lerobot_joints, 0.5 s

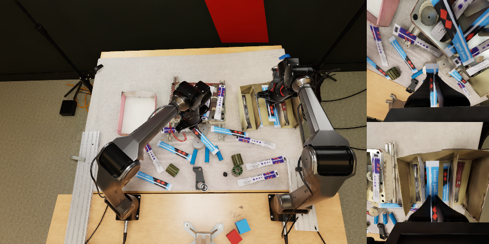R joints 0 100 -79 66 -5 -1, 385 -274 119, 14 10 -99, 4 -99 -10, 8. L joints -39 108 -90 80 5 -81, 282 29 119, -9 -4 -100, 65 -76 -3, 8. Camera -38 -1 955, 38 8 -92, 0 -100 -8
{"right_j1.pos": -0.1, "right_j2.pos": 99.5, "right_j3.pos": -78.6, "right_j4.pos": 66.2, "right_j5.pos": -5.3, "right_j6.pos": -1.5, "right_grip.pos": 8, "left_j1.pos": -39.1, "left_j2.pos": 108.0, "left_j3.pos": -90.5, "left_j4.pos": 80.3, "left_j5.pos": 5.4, "left_j6.pos": -81.3, "left_grip.pos": 8}

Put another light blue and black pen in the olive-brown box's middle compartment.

{"right_j1.pos": 0.2, "right_j2.pos": 104.5, "right_j3.pos": -73.8, "right_j4.pos": 56.3, "right_j5.pos": -5.3, "right_j6.pos": -1.2, "right_grip.pos": 0, "left_j1.pos": -39.1, "left_j2.pos": 108.0, "left_j3.pos": -90.5, "left_j4.pos": 80.3, "left_j5.pos": 5.4, "left_j6.pos": -81.3, "left_grip.pos": 0}
